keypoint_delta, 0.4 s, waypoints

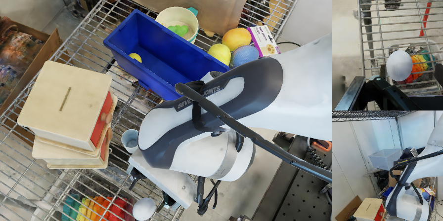R -45 755 108, -44 78 -44, -79 -10 61, 72. Camera 823, 0 92 39, 100 0 0

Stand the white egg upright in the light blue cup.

R531508500448473490490492520
